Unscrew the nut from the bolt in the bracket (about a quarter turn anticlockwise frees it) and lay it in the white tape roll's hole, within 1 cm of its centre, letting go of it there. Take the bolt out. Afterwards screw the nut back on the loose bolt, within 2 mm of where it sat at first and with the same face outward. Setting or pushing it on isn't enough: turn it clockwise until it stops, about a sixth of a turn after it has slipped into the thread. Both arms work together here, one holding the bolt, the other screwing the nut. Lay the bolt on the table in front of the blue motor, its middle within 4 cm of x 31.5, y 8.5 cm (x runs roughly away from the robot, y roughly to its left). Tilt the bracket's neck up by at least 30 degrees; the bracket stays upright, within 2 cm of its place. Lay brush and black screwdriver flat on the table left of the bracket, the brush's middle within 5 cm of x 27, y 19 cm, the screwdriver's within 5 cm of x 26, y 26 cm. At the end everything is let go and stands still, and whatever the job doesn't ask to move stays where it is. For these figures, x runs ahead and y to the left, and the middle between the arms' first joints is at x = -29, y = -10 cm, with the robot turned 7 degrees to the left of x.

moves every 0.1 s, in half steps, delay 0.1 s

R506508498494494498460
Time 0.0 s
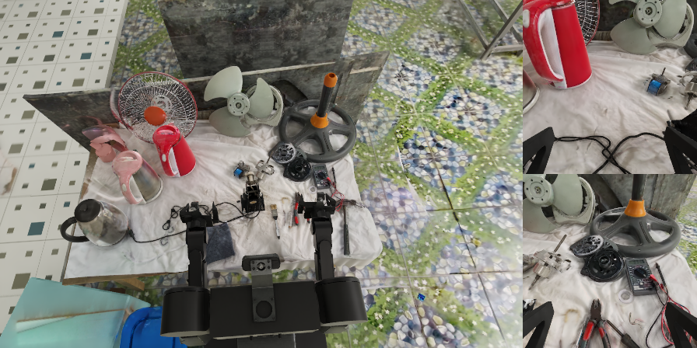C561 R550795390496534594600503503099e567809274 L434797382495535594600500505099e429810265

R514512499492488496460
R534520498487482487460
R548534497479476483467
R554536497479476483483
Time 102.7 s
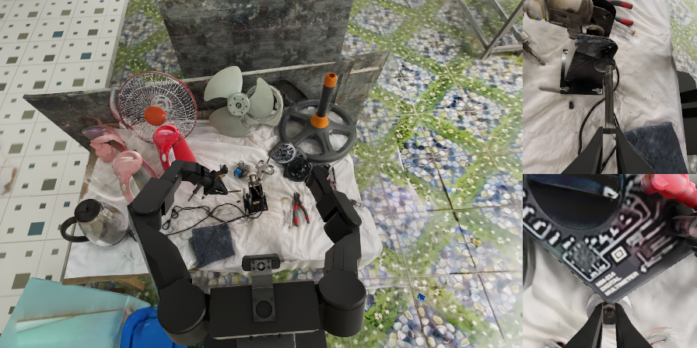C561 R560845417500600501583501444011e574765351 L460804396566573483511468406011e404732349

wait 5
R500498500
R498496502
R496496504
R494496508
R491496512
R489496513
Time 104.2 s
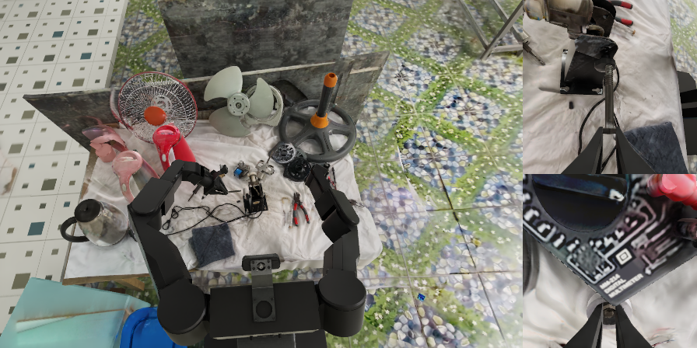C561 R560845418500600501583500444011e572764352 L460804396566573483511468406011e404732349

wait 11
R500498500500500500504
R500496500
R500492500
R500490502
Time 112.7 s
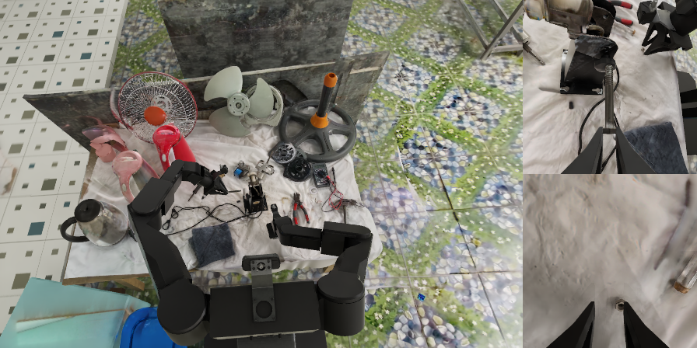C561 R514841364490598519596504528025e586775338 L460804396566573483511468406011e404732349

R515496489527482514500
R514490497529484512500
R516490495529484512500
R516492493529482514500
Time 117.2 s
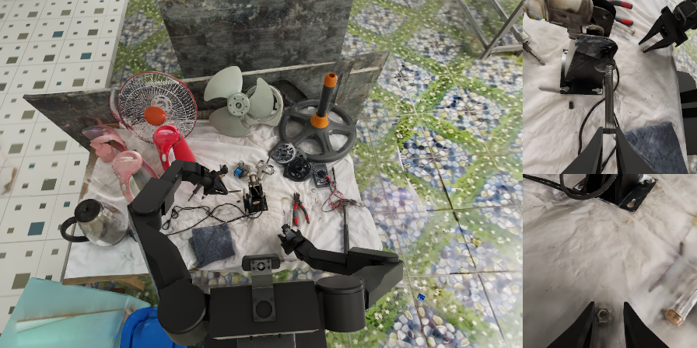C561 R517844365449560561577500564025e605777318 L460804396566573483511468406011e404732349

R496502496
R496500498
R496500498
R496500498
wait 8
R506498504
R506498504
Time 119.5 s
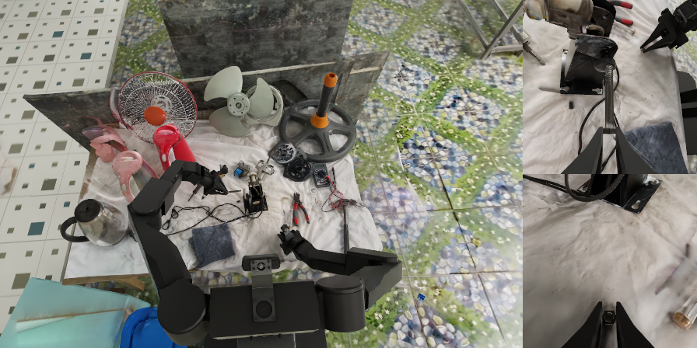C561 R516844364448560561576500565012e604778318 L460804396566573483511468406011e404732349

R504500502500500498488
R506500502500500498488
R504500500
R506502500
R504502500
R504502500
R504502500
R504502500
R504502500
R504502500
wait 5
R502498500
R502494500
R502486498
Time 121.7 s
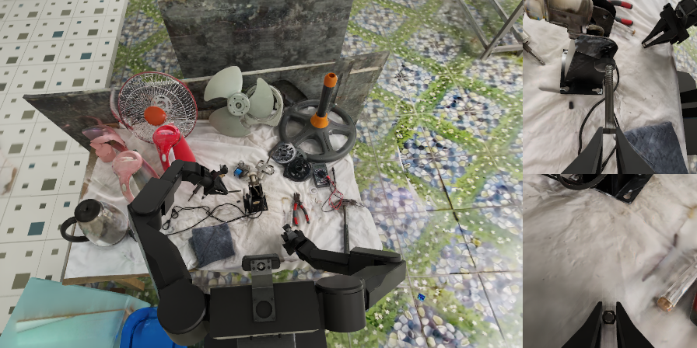C561 R520843363452566558576497565012e606775319 L460804396566573483511468406011e404732349

R474464506501476480490
R474468506501472480490
R476472503501472480490
R478474503501474478490
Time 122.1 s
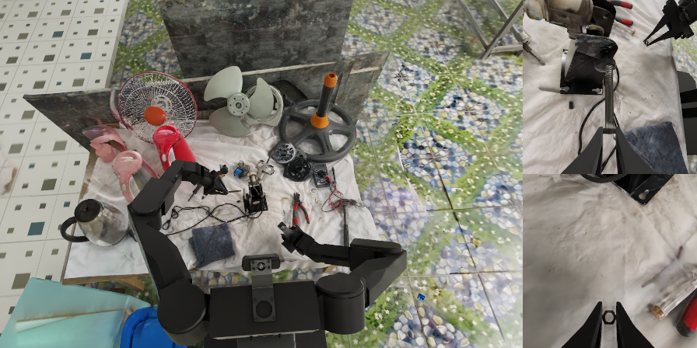C561 R520841364458577549562485577012e606769326 L460804396566573483511468406011e404732349

R476474501499474478490
R470472500499472478490
R464472502501470480490e476484537
R456472501501470482490e470488536
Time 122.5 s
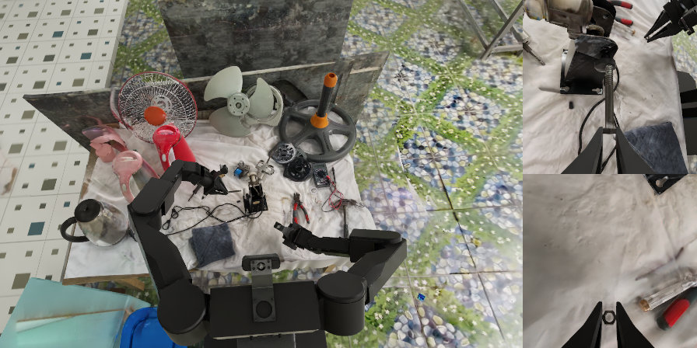C561 R523840364468586541546476586012e605763332 L460804396566573483511468406011e404732349

R450474499499472482490
R450472503499470480490
R452476503499470480490
R454480503499470480490
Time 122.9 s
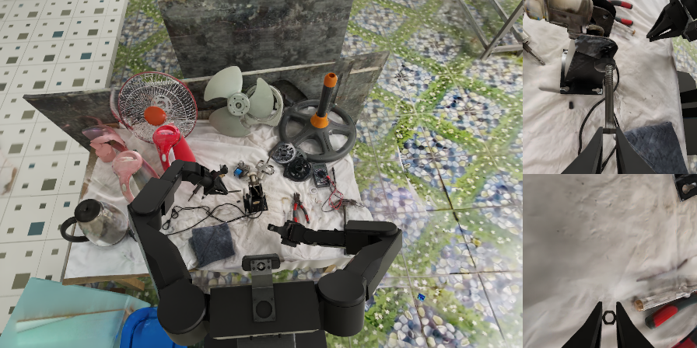C561 R521837363482593532522473594012e599759340 L460804396566573483511468406011e404732349

R456484503499470478490
R458486506499472478490
R456488501497472478490
R458492500497472478490
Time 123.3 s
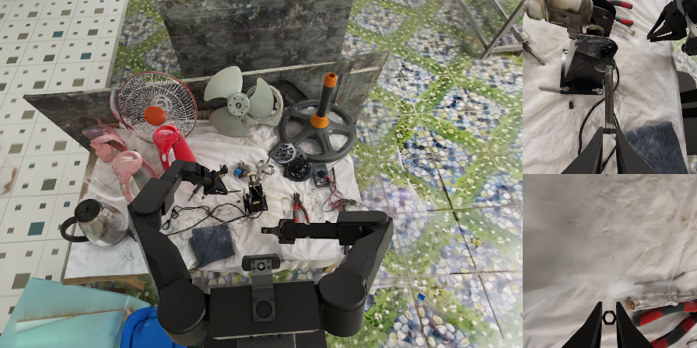C561 R520837363497596527500473596012e592755347 L460804396566573483511468406011e404732349

R458492502497470478490
R462494502497472476490
R462496504499472476490e432490534
R462498500497472478490
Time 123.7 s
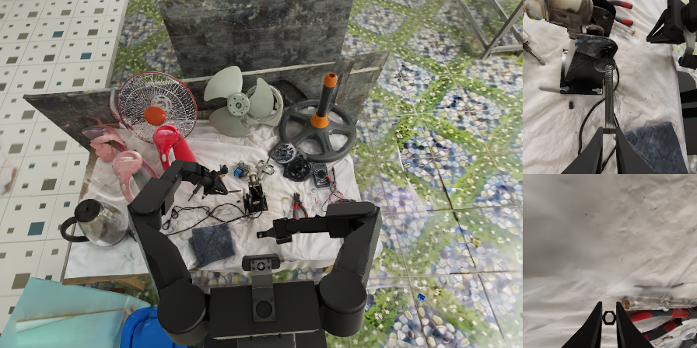C561 R520837363512596525480478595012e583752353 L460804396566573483511468406011e404732349

R462498500495472478490
R464496502495472476490
R464496504497472476490
R466500502497470476490e410474531
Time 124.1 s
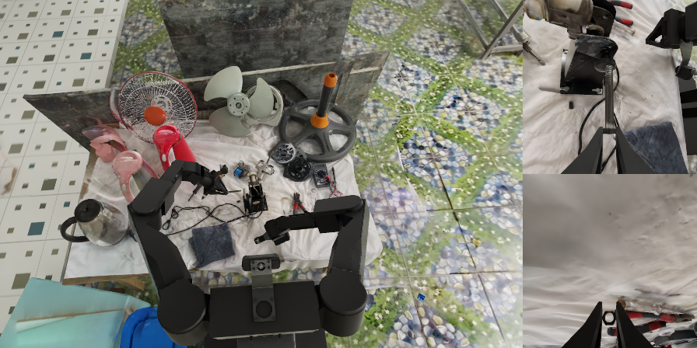C561 R519838363530592525458489590012e570750359 L460804396566573483511468406011e404732349

R468500500497472476490e406474527
R468502506499474480490
R466510500497480486490
R472514496498488494490
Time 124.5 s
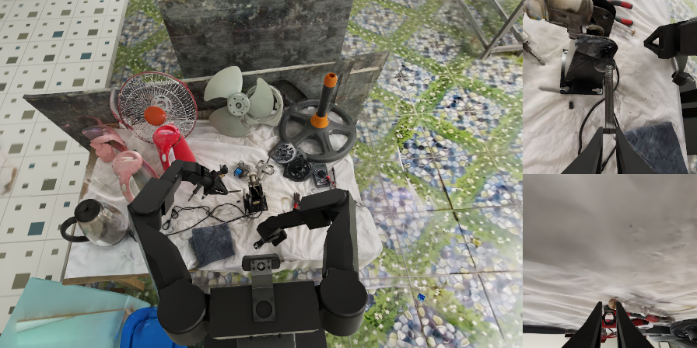C561 R519840364541587527445500583012e559748362 L460804396566573483511468406011e404732349

R468514494500494502490
R470514492500496504490
R469512486498494504490
R467512484498492504490
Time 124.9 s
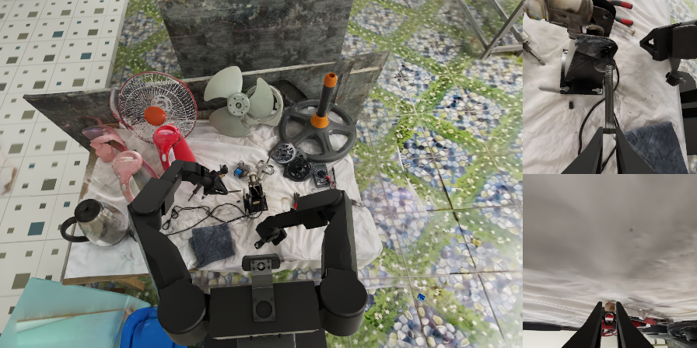C561 R520842365543586528445500584012e557748362 L460804396566573483511468406011e404732349

R465512486498492506490
R467512486498494504490
R467508484498494504490
R465504484498492506490
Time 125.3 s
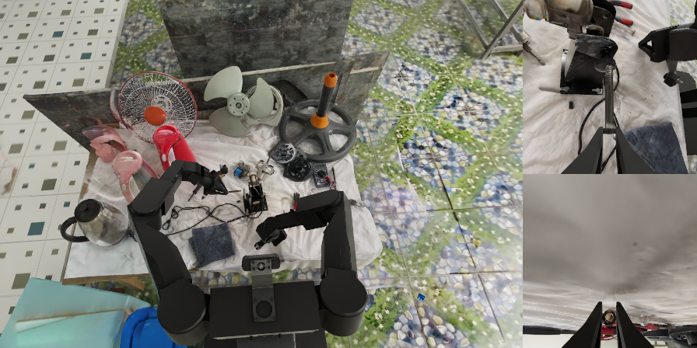C561 R519844366543586528445500584012e556749362 L460804396566573483511468406011e404732349

R465502486498492506490
R467502484496494504490
R467502484496494504490
R473502486498496504490
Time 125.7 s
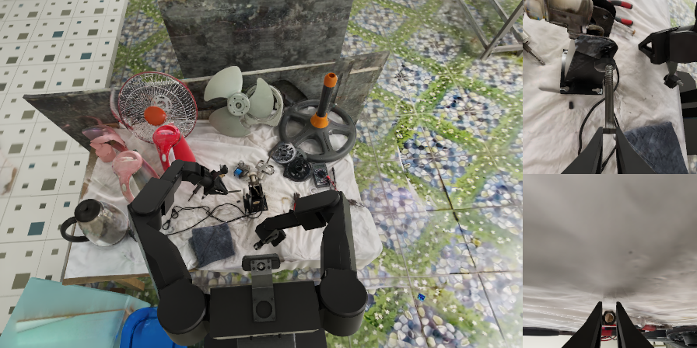C561 R518844365542586529444500583012e555750362 L460804396566573483511468406011e404732349

R486502491
R494500496
R494498498
R494498498
R496498500
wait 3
R498500500
hold
R500502500
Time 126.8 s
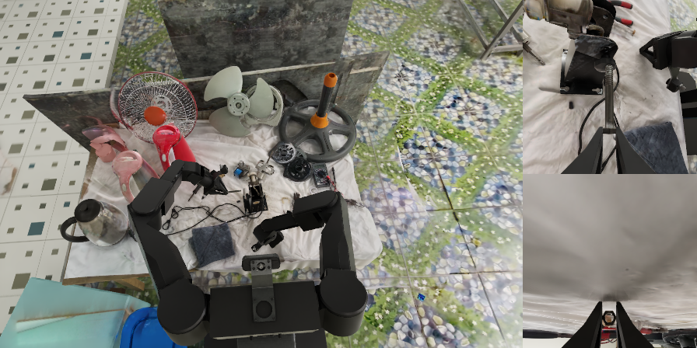C561 R515844364541587529443500582012e553750362 L460804396566573483511468406011e404732349

hold
R502502500500500500524
R500502500500500500524
R502500500500500500520
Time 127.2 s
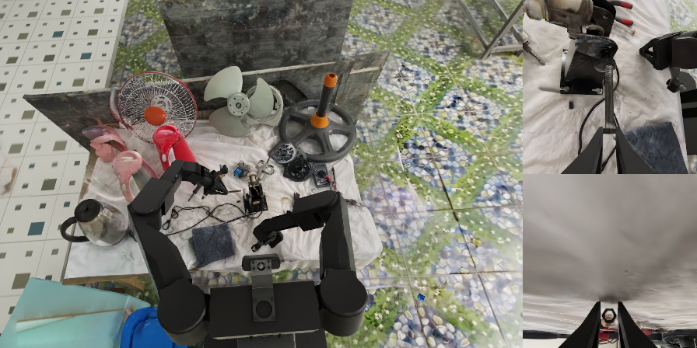C561 R515844364541587529443500582031e553750362 L460804396566573483511468406011e404732349

R500500500
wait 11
R500496500
R500492500
R502482500
R502470500
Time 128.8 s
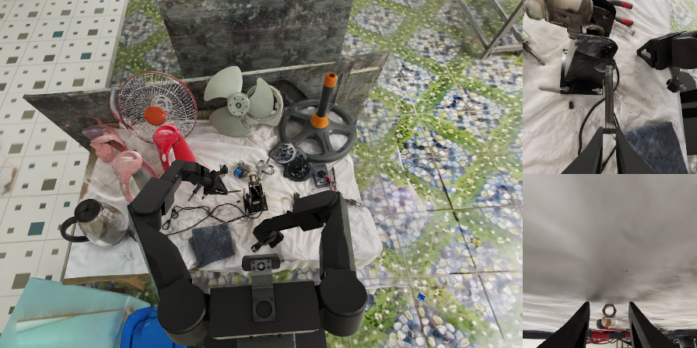C561 R515844363541587528443500582034e554750362 L460804396566573483511468406011e404732349

R500466504498500506500
R503460514497500510500
R511470517491504518500 L500498500
R513482515483504525500 L500496500
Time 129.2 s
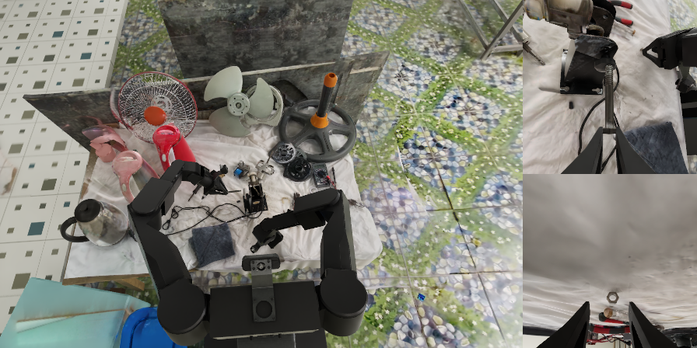C561 R514840361534591524441501581034e557747362 L460804396566573483511468406011e403731348

R515486517482504529500 L502474496506496500490
R515484521484504529500 L506452492512492503490
R515484521484504527500e569490488 L515428477516494503490
R513484521484504527500e565492486 L532414474520496501490
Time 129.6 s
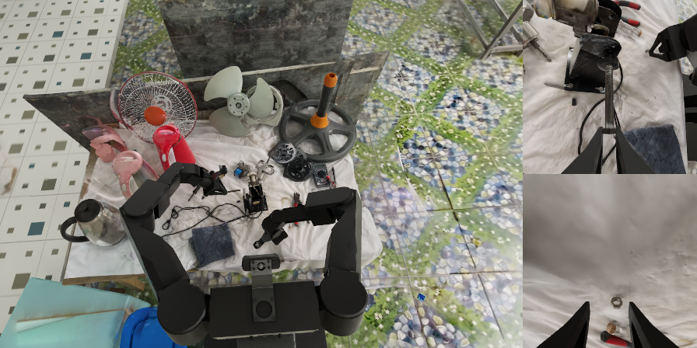C561 R514840361516598509441502580034e566744362 L459801396565575491520472406011e398729345

R511490519482508531500 L549422457520500499490
R519498515482506527500 L553436449520498501490
R521498519483506525500 L557442445518498503490
R519498519482506527500 L563444448520498503490
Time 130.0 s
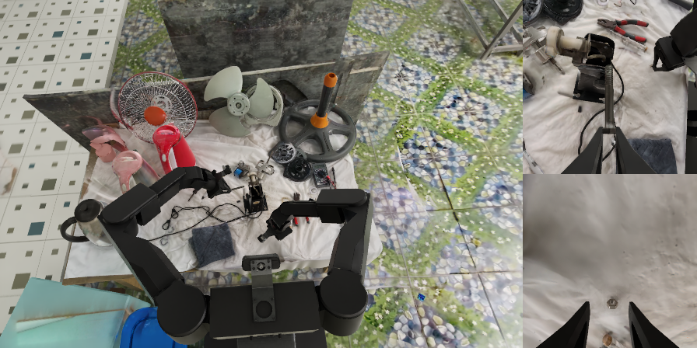C561 R513838361489599491440501580034e577743359 L466789390562578509530487406011e387721338

R519498521482508527500 L571448454520498501490e487498487
R523500519481508525500 L573456454518500501490e496506498
R523502519491506512500 L550472467510502499490
R521502519493508510500 L548494469506502500490
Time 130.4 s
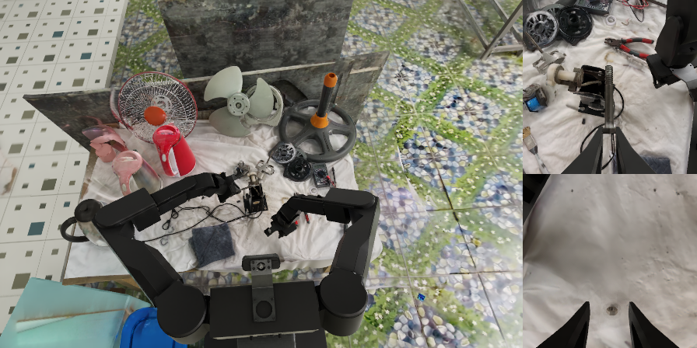C561 R514837362472594479441500581034e582743357 L477780385560577522534500406011e386720337

R513498511489504517500 L549498487510496503490
R521502517491506514500 L559496477508502500490
R523502519496506506500 L549496477504506500490
R517502517496506508500 L535500486504504500490
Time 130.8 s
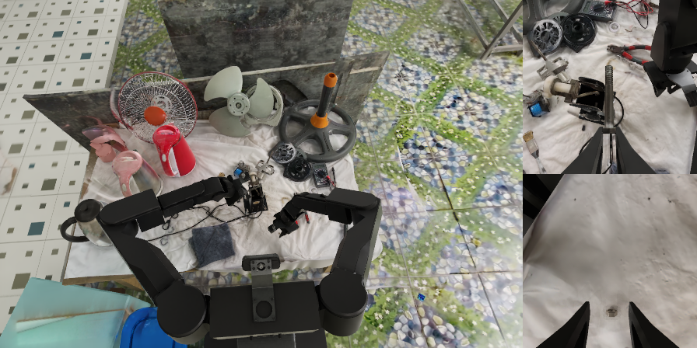C561 R513837362463589472440500580034e583744356 L482780385557577529539505408011e388720339

R513502513493506512500 L532498498506500500490
R519508515494506508500 L537500492504502500490
R521506515498504502500 L531500490
R517510515 L519502489
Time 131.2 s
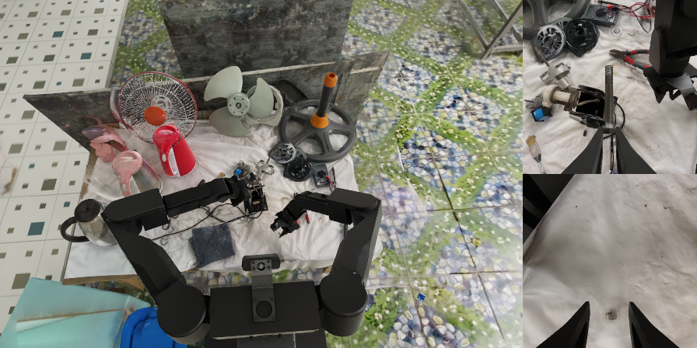C561 R514838362456584468441500581034e583745356 L487779385556576532540509409011e390721341

R513512511 L510502493
R514516509 L510502493
R510512509 L510502493
R510510507 L510502493
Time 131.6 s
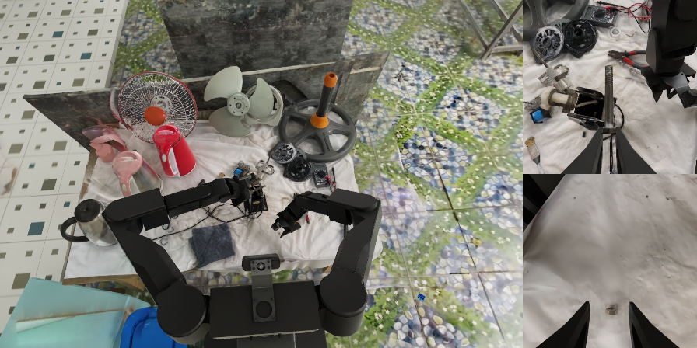C561 R515840363456584468441500581034e583746355 L487779385556576532540509409011e391721341

R508512506e502512494 L510500495
R506510506 L508500496
R502504506
R501496510
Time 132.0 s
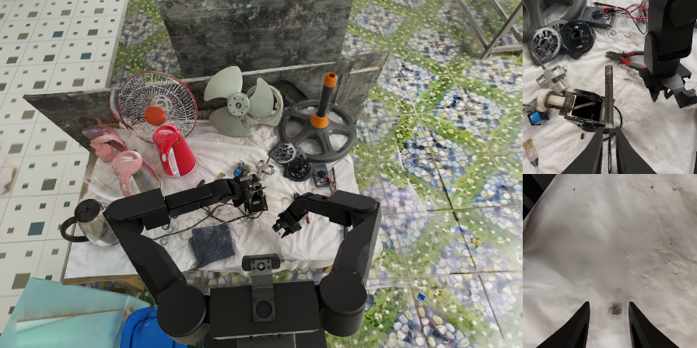C561 R516842362457584468442500581034e583748355 L488779384557576531539509408011e391721341

R499496510
R499496510
R502496508
R502498506
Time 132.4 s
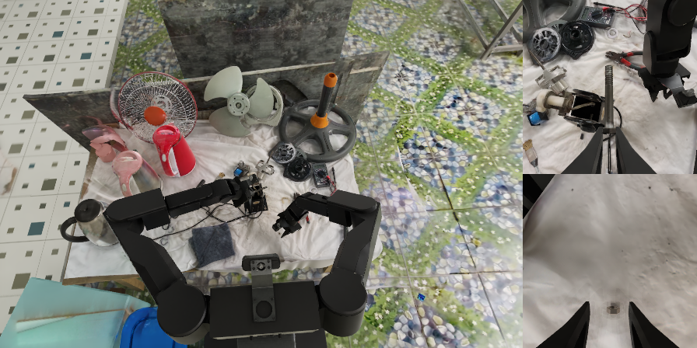C561 R515841363456584469442500581034e584748355 L488779384557576531539509408011e391722341

R502498506
R502498504
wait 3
R500502502
R500502502498498502500
R500506504
R498512504
R494514500
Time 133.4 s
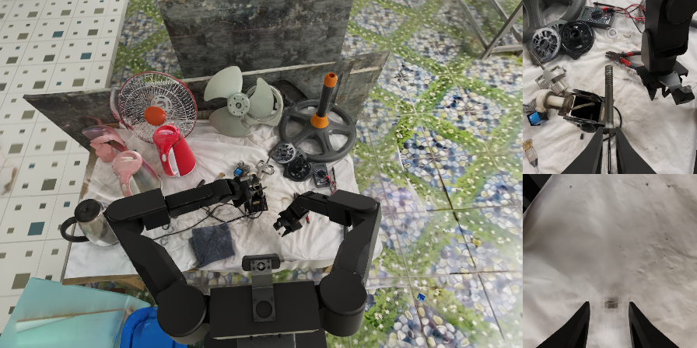C561 R516842365455584468442500582034e583748355 L488779384557576531539509408011e391722341

R494514496
R496514494
R498514492
R497512490
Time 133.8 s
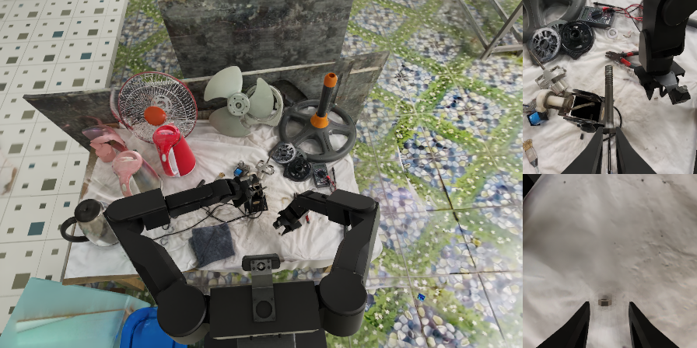C561 R516842366455584469442499582034e582748355 L488779384557576531539509408011e391722341

R495510490
R495510490
R495510490
R497510490
R498506492
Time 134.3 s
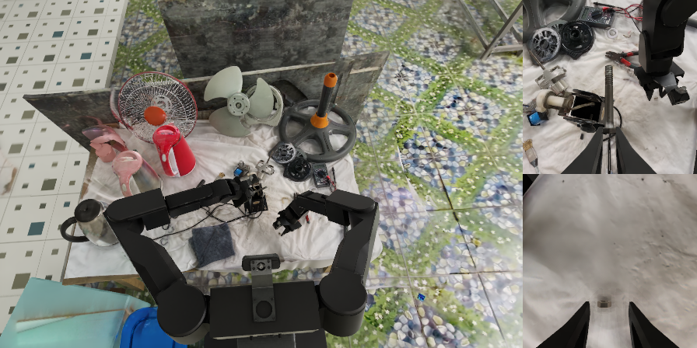C561 R515843365455584468442499581034e582749355 L488779384557576531539509408011e391722341

R500504494
R502504496
R500502496
hold
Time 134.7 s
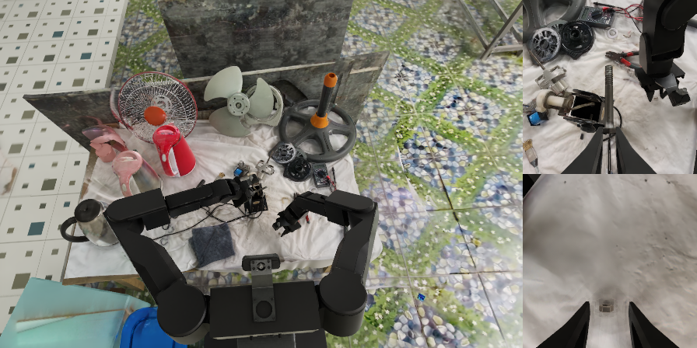C561 R515844365455584468442500581034e582749355 L488779384557576531539509408011e391722341

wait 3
R500502498
R498502498
R500504498
R498502498
hold
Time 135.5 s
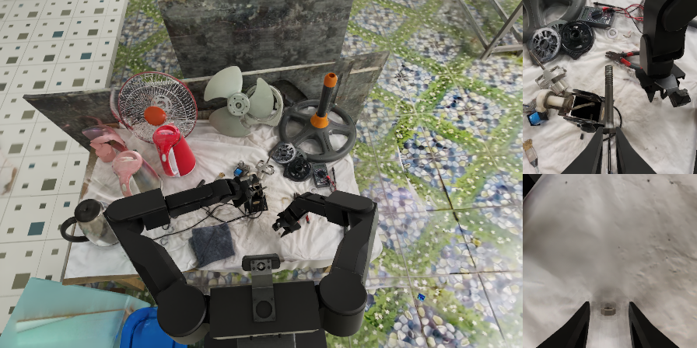C561 R515844364455583468441500581034e582749355 L488779384557576531539509408011e391722341

R502502500502498498465
R502500500502498500465
R500500500500500500479
R500500504502500500488
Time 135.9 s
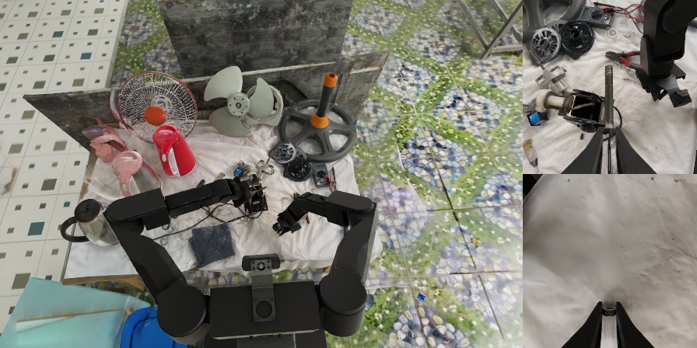C561 R516844364456584467441500581012e581749355 L488779384557576531539509408011e391722341

R498500504502500500488
R498500502502500500488
hold
hold
hold
hold
hold
hold
R498500504
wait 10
R498496502
R498492502
R500480504
R500466504
R506442506502502504490
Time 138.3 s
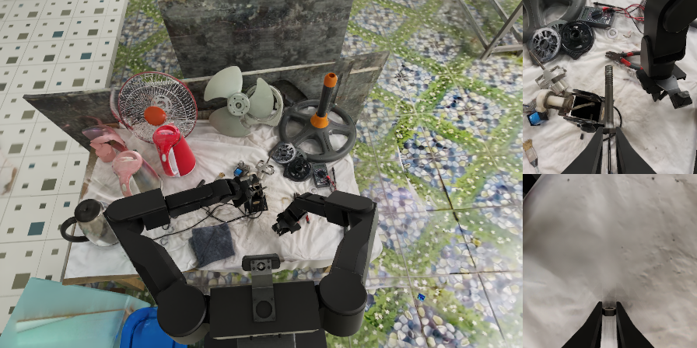C561 R514844362457584467440501580012e583748355 L488779384557576531539509408011e391722341

R519420519506502504490
R523436525506504504490
R518438529517504511490
R517434525525504515490
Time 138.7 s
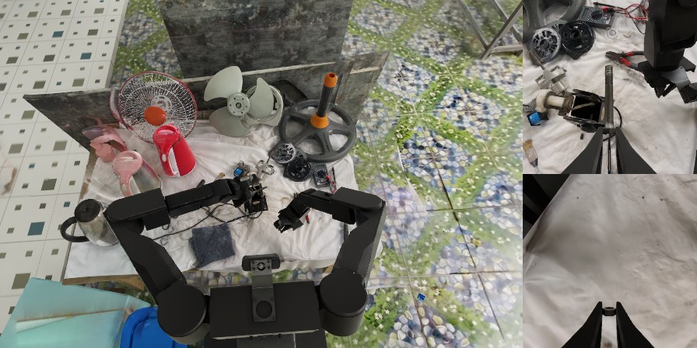C561 R516834365454584472441495581012e589743353 L488779384557576531539509408011e391722341

R527428524531504520490
R524430531537504522490
R517434523535502522490
R515436521533502522490
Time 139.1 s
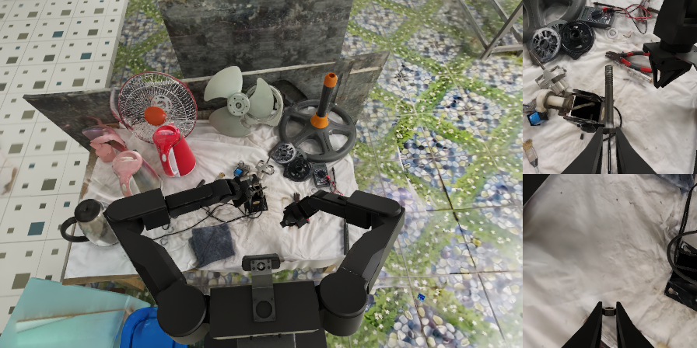C561 R519823370442582493445468577012e601739346 L488779384557576531539509408011e391722341

R519440523533504520490e561494447
R521446521533504520490e559500447
R519450519531504522490
R521450519531504520490
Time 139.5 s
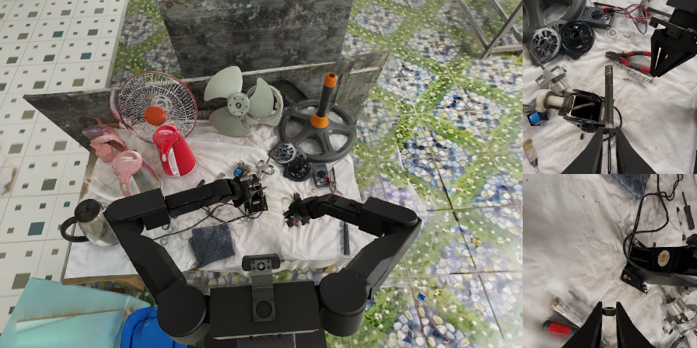C561 R521813376431571513453442567012e611738339 L488779384557576531539509408011e391722341

R520448527533506520490
R523452525531506518490
R521454525531506518490
R520452527533506520490
